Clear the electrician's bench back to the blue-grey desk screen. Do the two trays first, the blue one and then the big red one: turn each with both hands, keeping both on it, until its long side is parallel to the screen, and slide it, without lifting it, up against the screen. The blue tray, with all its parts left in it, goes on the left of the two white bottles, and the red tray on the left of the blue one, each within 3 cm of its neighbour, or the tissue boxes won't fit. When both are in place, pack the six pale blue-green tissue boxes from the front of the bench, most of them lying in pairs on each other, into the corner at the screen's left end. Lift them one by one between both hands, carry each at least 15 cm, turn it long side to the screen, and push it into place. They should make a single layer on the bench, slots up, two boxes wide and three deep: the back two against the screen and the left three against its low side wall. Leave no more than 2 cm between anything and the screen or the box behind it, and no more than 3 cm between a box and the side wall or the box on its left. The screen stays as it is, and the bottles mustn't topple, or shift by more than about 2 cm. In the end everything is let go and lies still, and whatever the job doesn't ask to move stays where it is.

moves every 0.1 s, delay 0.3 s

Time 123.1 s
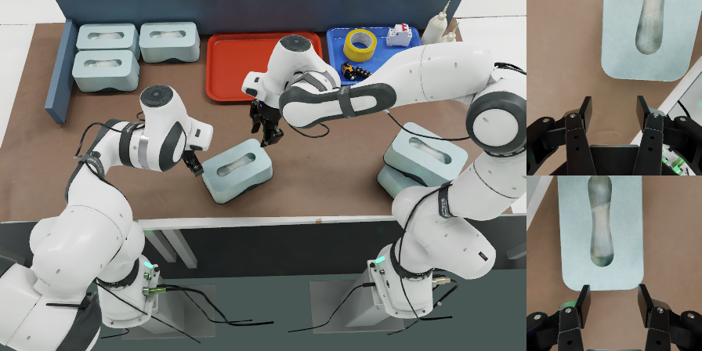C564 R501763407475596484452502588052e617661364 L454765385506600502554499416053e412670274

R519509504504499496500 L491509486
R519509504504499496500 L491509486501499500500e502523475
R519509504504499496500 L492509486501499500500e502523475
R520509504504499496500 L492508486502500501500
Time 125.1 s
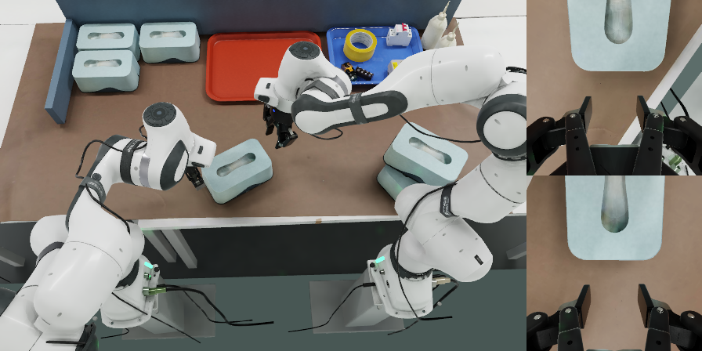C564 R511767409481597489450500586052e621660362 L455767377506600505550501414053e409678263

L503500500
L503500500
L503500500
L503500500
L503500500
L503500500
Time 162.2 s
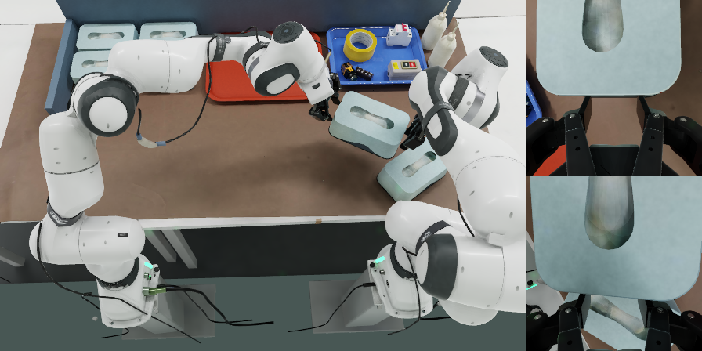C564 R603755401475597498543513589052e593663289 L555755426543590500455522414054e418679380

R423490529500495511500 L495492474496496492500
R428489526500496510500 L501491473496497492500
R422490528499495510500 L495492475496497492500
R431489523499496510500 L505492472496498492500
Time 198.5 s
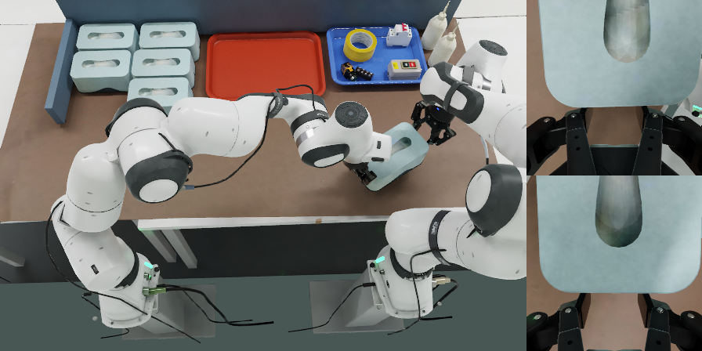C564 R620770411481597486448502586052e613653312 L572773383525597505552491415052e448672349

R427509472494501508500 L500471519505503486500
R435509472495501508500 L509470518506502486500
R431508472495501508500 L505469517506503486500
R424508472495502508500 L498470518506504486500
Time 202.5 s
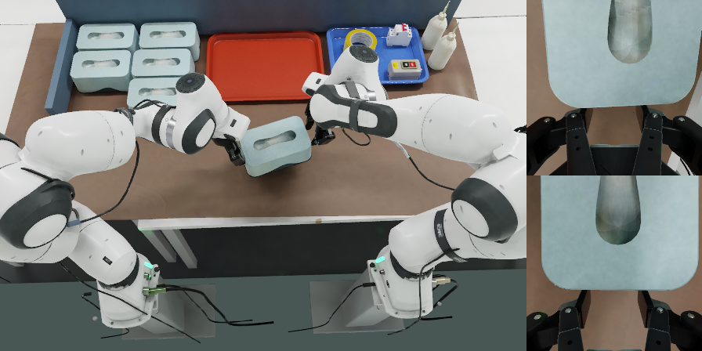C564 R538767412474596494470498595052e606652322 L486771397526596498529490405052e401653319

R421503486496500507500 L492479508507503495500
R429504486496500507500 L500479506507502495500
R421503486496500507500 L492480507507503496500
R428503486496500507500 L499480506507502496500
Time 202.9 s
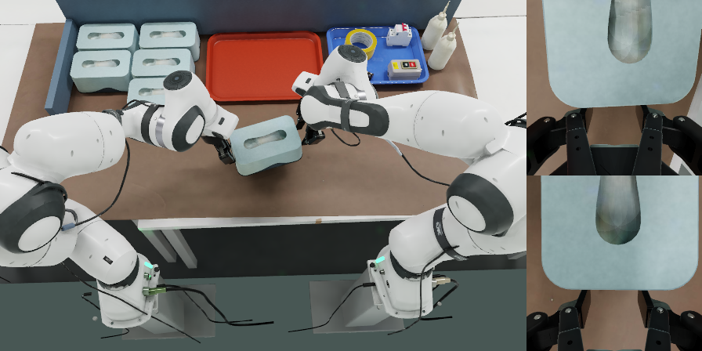C564 R531767413473596494472498596052e604652325 L479771399527596497528489405052e398653317

R420503487496501507500 L491481507507503497500
R427503486496500507500 L498481506507503497500
R420503487496501507500 L490481506507503497500
R428503486497500507500 L498481505507503497500
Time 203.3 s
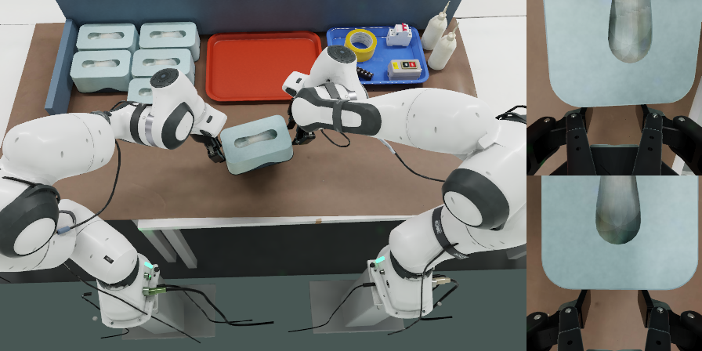C564 R524767413473596495474498596052e602652328 L472771400528596496526489404052e395653314

R420502487497501507500 L490482505507503497500
R427503486497500507500 L498482503507503497500
R419502487497501507500 L490483504507503498500
R427502487497500506500 L498483503507503498500
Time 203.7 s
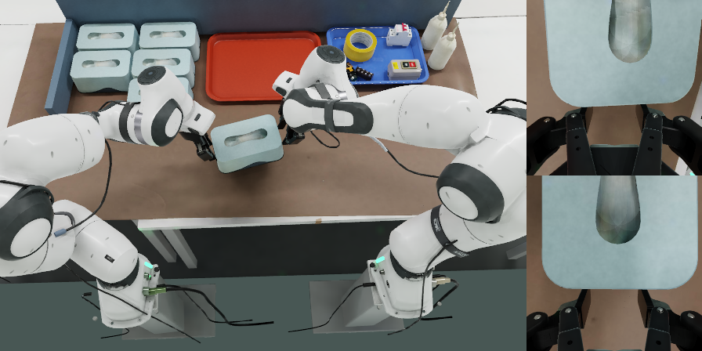C564 R517767413471596495476498597052e600652331 L464771401528596495524489404052e393654312

R420502488497501506500 L490484503506503498500
R428503488498500506500 L499484502506503498500
R420503488498501506500 L490485502506503498500
R428503488498500506500 L498485501506503498500
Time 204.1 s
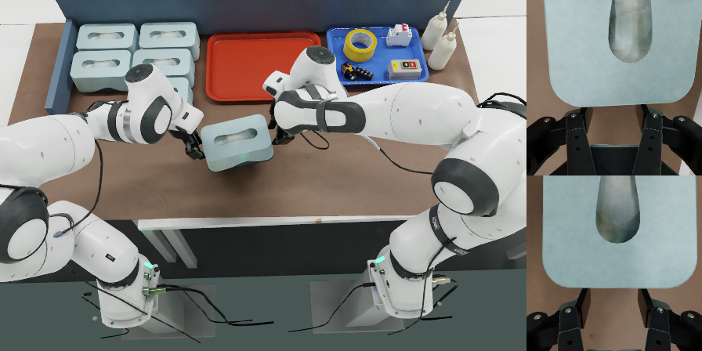C564 R509767413470595495479498598052e597653335 L456771402527596495522489403052e391654310

R420503488498500506500 L490486501506503498500
R427503488498500506500 L498486500506502497500
R420503489499500506500 L491487500505503498500
R428503488498500506500 L499487499505503498500
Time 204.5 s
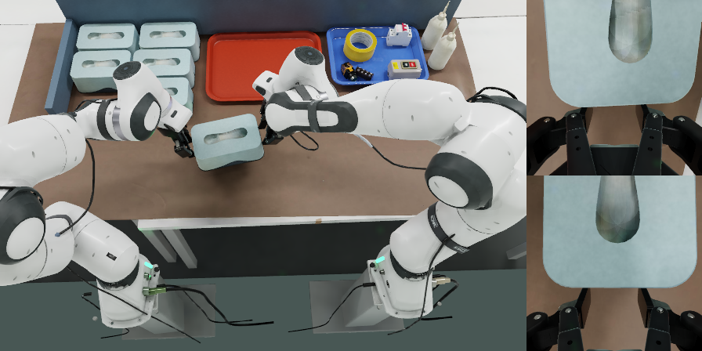C564 R503767413469595496481498598052e595653338 L450771404527596495520489403052e389655309

R420503489498501507500 L491487499505504498500
R428503489498500507500 L499487498505503498500
R419503489499501507500 L491488498505504498500
R427504489499500507500 L499488497505503498500
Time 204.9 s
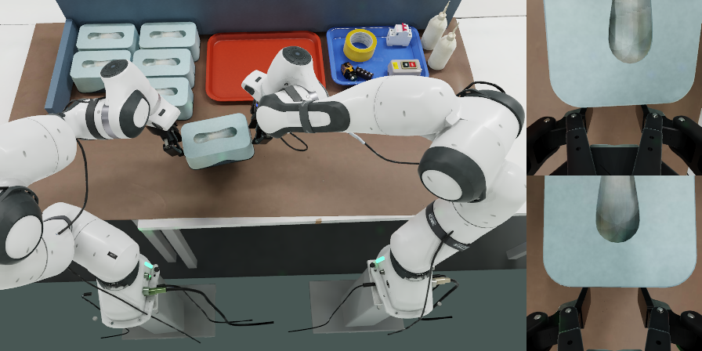C564 R495767413469595496482498598052e593654341 L442771405527596494518489402052e388655307

R420504489499501507500 L492489497504504498500
R428504489499500507500 L500489495504503498500
R420504489499501507500 L493490496504504498500
R428504490499501507500 L501489496504503498500
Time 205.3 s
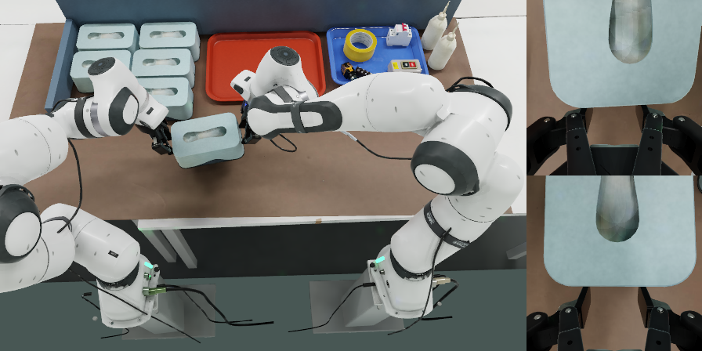C564 R488766413468595497484498599052e590656345 L434771406527596494516489402052e387655306

R420504490499502508500 L493489496504504498500
R429505490499501508500 L501489495504503498500
R421505491499502508500 L494489496503504498500
R430505491499501508500 L503488495503503498500
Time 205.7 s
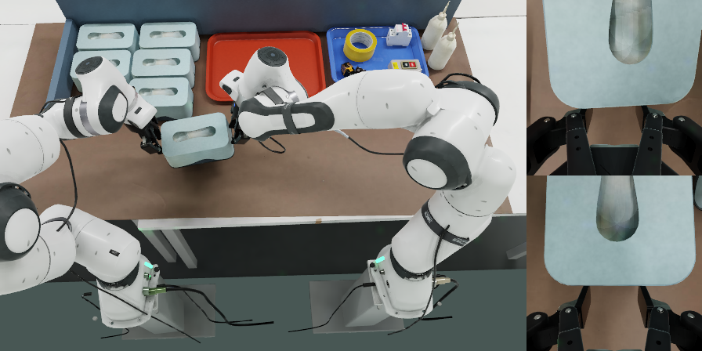C564 R480766413467595497486498599052e587657348 L427771407527596494514490401052e386656305

R422505492499502508500 L495489497502504498500
R415505493499503508500 L489489498502505498500
R422506493499502508500 L496489498502505498500
R417507494499503508500 L492490498502505498500
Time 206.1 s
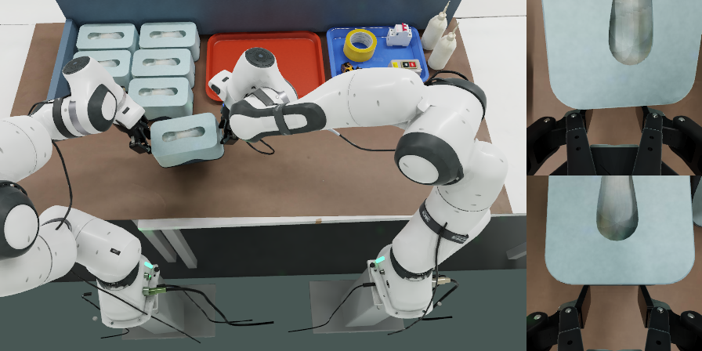C564 R473766413466594498488498599052e583659352 L419772408527596494512490401052e386656305

R430509495499502508500 L504491497501504498500
R424508495499503508500 L499492497501505498500
R417508495499503508500 L493494498500506498500
R424508494499503507500 L500495497500506498500
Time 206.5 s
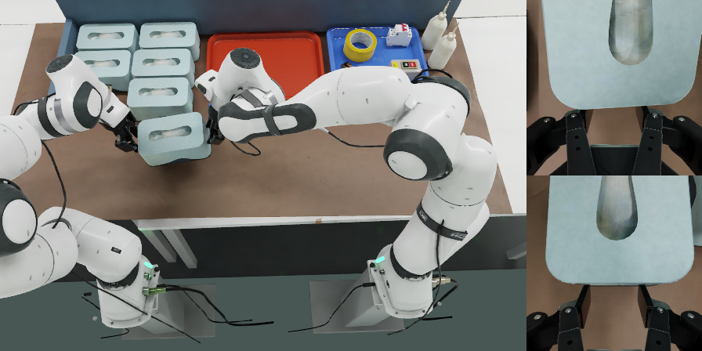C564 R463765413465594498490498599052e579662355 L409771409527596494510491401052e385656304

R419509495498503508500 L495496497499506498500
R416510496498503507500 L493498498498506498500
R425509495499503507500 L502498496498506499500
R420510496499503507500 L497499497498506498500
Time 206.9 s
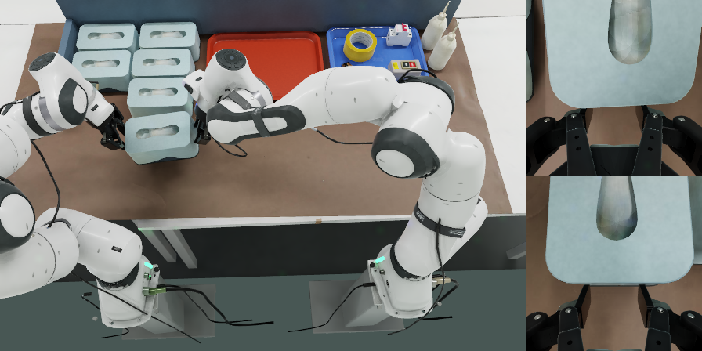C564 R454765413464593499493498600052e574665358 L400770410527596495508493401052e384657304

R417510496499503508500 L495499497498506498500
R425509495499503507500 L503499495497506498500
R421512496499502507500 L499501495497505498500e503498507
R418515496500501507500 L495503495497505498500
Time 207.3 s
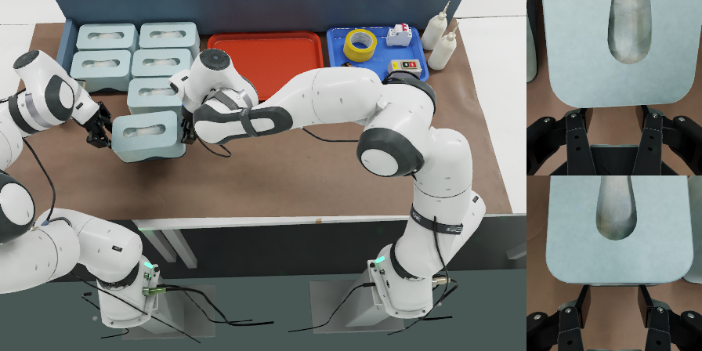C564 R444765413463593499495499600052e568670360 L390770412527596495505493400052e384656307

R427515496500501507500 L504503494497504498500
R432515495500501507500 L509502493497504497500
R445530495500501506500 L516515493497504497500
R454540495500501505500 L519525492497504497500
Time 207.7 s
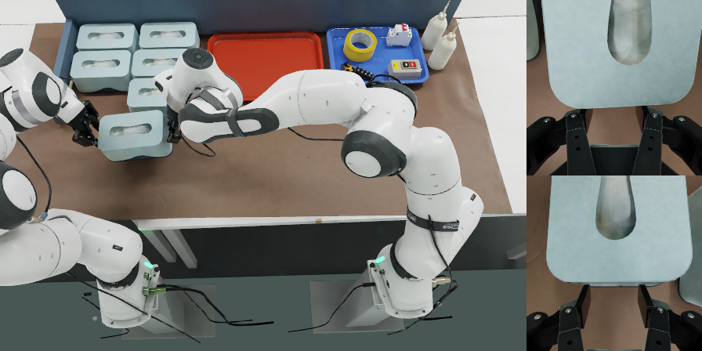C564 R433764414462593499496499600052e561676363 L380771413527596495504493400052e384655310

R460547495501501504500 L521532492497503498500
R463543496501501504500 L524529494498503497500
R469538497502501504500 L522526494499503498500
R473532497502500504500 L521523493499503498500
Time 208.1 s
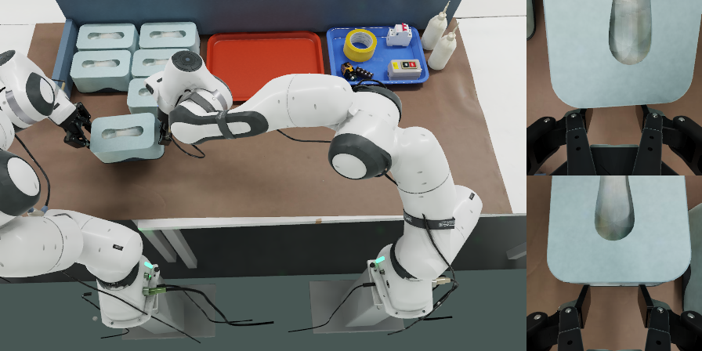C564 R427770414463593498497501600052e556683365 L374775413526596493504492400052e385655315

R475524496502500504500 L521518492500502498500
R478522496502500503500 L520517491
R480522496502500502500 L518516491
R481522496503500502500 L516515492
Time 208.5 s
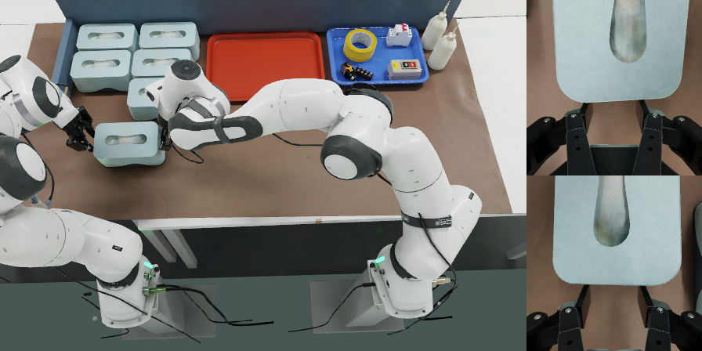C564 R426777414463593497497502600052e554686366 L373780414525597492503491400052e386654320

R482523497503500502500 L514515492500502499500
R484524497e489518504 L513515493
R486526497502500501500e489518505 L512516493
R488528497 L510517492
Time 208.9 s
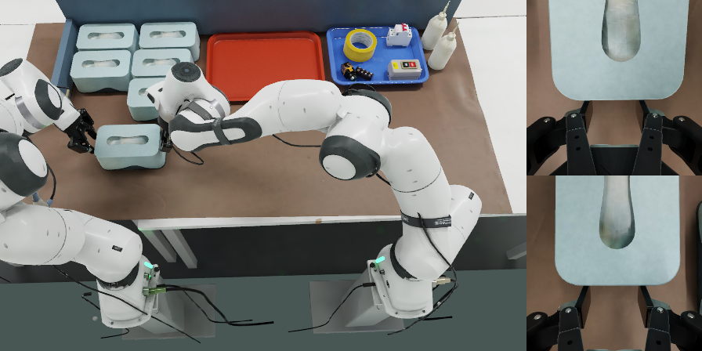C564 R426779414464593497497502600052e553687366 L373782414525596493503492400052e386654322

R488526496 L510516492499501500500
R488524496 L510514492
R488522496 L510512492
R488521496 L511511492
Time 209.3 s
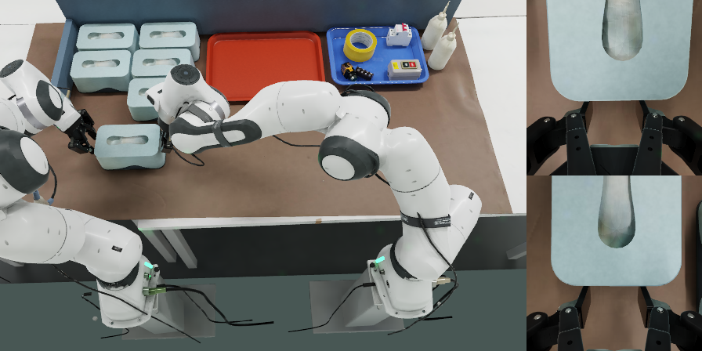C564 R426781415464593499497500600052e553688366 L373784414525597493503492400052e387654323

R488520495 L511510493
R488520495 L511509493
R488518495 L510507493
R487515495 L510505494
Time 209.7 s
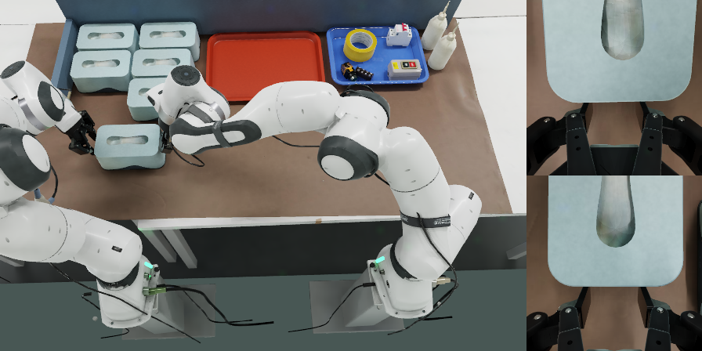C564 R426782415464593499497500600052e552688367 L373785414524597492503492400052e387654324

R487513495 L510504494
R487512495 L510504494
R487512495 L510504494
R490512495 L500503493499496501500
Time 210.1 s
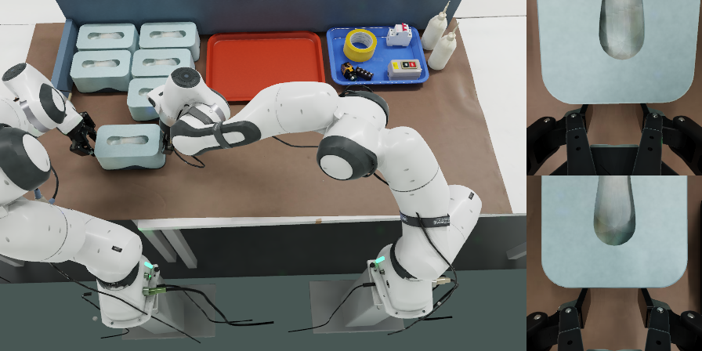C564 R427784415465594499497500600052e552689367 L373786413524597493503492400052e387654324

R494512495 L491501492499491502500
R493512495 L477498490500486504500
R492512495500500503500 L464494488500481506500
R487513494500500504500 L455488484501479508505
R482514495500500505500 L452483481502478509505
R472515495499500507500 L458478474503477509507
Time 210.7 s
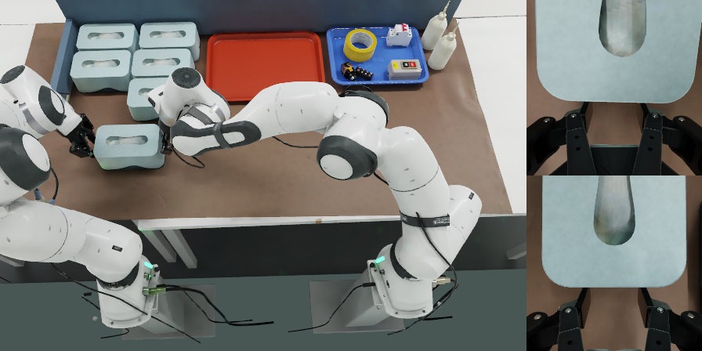C564 R426783415463593499497500600052e552689367 L371787412524597494510491401052e387654324

R464515495499500509500 L465474469503476509500
R455515496499500511500 L472471464503475510505
R450516497499500512500 L475469461503474511500
R446516498499500513500 L479470460502473511505
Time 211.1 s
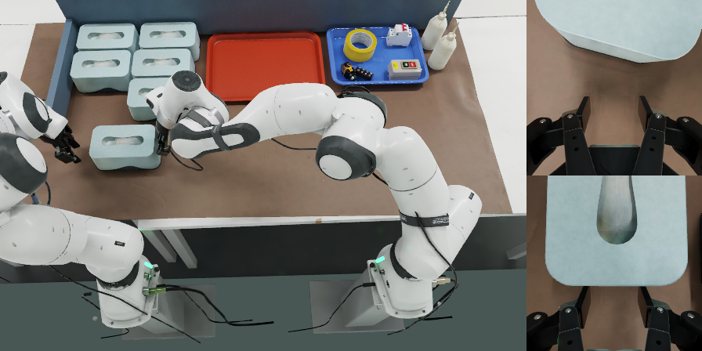C564 R422783414459591500497499600052e551691368 L357786407517598496530491405058e387654319

R444517497499499513500 L482472460501472511500
R443516497499499514500 L485477462499471511505
R442516496499499514500 L487482464497471512500
R444516496499499513500 L492487468496471511505
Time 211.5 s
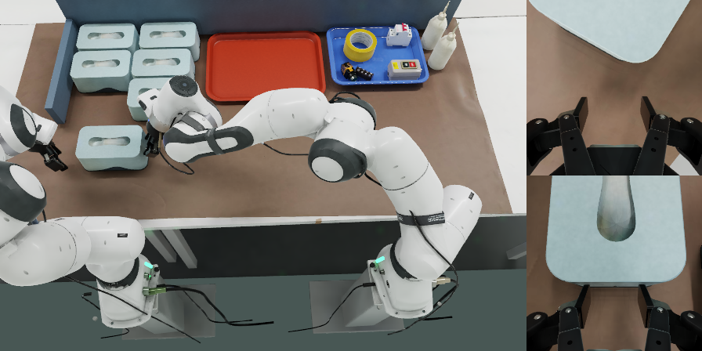C564 R409784413449586500498499600052e547699369 L349779396508600500556495417064e392655304

R446515495499498513500 L495490472495471510500
R456514495500498511500 L504494477496471508505
R465514494500498509500 L511497481496471507500
R479512494500498506500 L519503487497471506505
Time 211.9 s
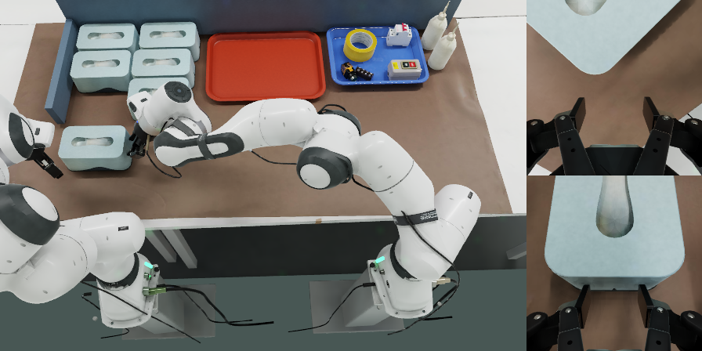C564 R396785413439580499499500600052e542711369 L348777388502600498576497436069e398657297

R488510493499498504500 L524507491498471505500e512505487
R500505491499498503500 L526511497500470504500e509503493
R509501490499498502500 L527513503502470503500
R519499489 L526514511504471503505
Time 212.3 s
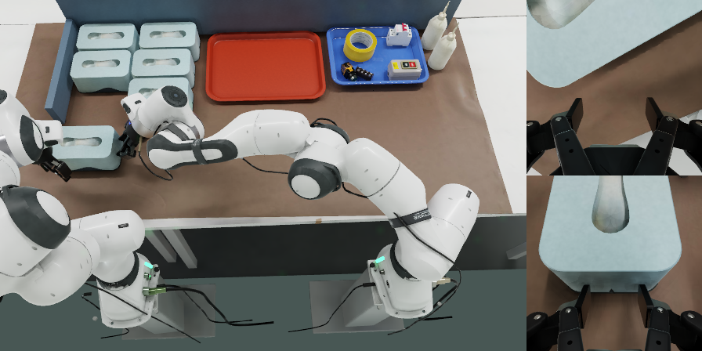C564 R390786414435576500499499600052e538720368 L352779386500600493589497455073e401657296

R529498487499497500500 L525515515504471502505
R532498485499497498500 L518513522503475502506
R533499483499497498500 L511511529502479502500
R527503482498497497500 L503507538502486503500
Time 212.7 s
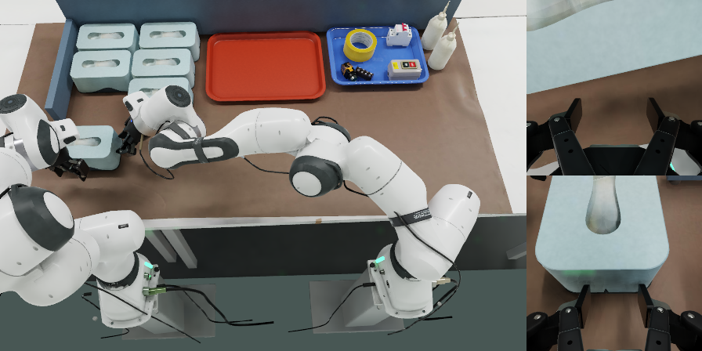C564 R391784416432574501500499600052e540718369 L361784387501600494598498481076e402656297

R521507482498497498500 L497504545501491503500
R515510483499497498500 L493500551500494503500
R510511485499497499500 L491499555500496502500
R507512486 L491499557500496502500
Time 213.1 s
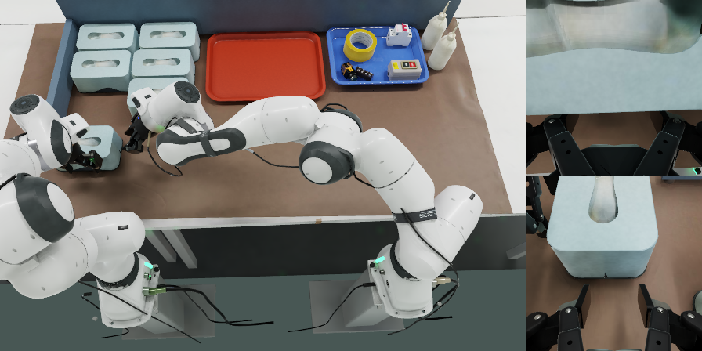C564 R397781416432574500500499600052e544709372 L367787394502600499600498499080e400655303

R506511488 L491500558500497502500
R506510489 L491500558501497503500
R506508490 L491500558501497503500
R505506492 L491500558501497502500
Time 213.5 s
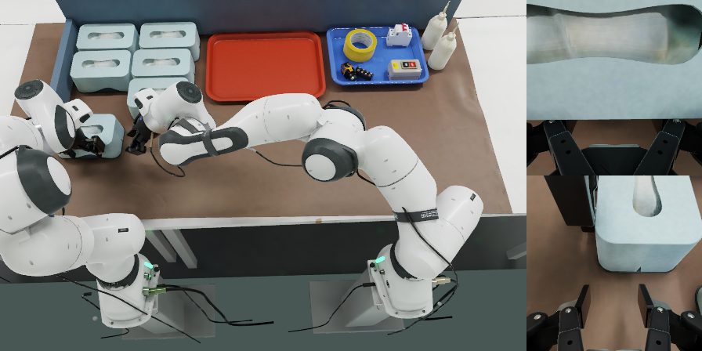C564 R398781415433574500498499600052e545706372 L366787409502600501600498501080e397653317

R503502495 L492500556501497502500
R502500498 L492500544501498502500
L492500540
L493499535
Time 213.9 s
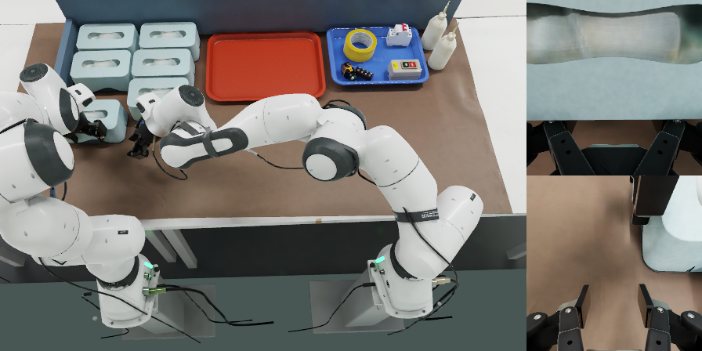C564 R400783412433574498497500600052e546705372 L366787422502600503600498501080e396653329

R499501502 L493498533
R498501501 L493497530501498501500
R498501501 L494498524
R498501501 L494498520
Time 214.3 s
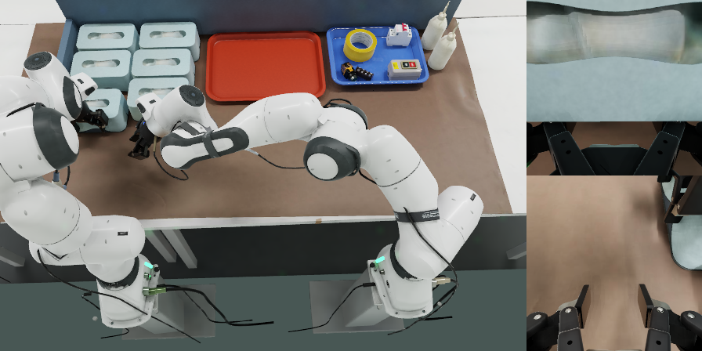C564 R400783412433575498497500600052e546704372 L365788431501600503600499502080e396654338

R498501500 L495497518
R498501500 L495497518
R498501500 L495497518501499501500
R498501500 L495497518
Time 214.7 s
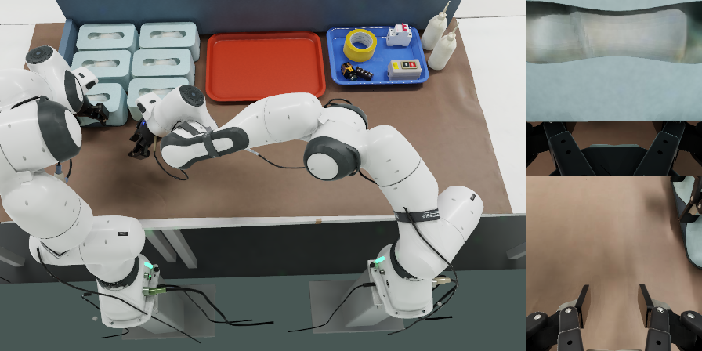C564 R400783412433575498497500600052e546704372 L364788436501600504600499502080e396655342

R498501500 L495497517
R498501500 L495497515
R498501501 L495498512
R498501501 L495498510
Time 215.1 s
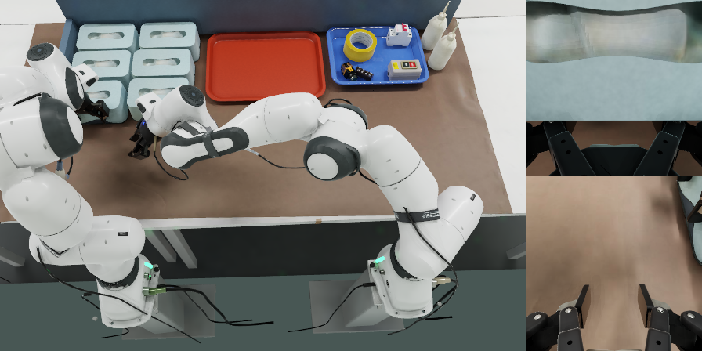C564 R400783412433575498497500600052e546704372 L364788439500600505600500502080e396656344

R498501501 L496497509
R498501501 L496497509
R498501501 L496496509
R498501501 L496497509
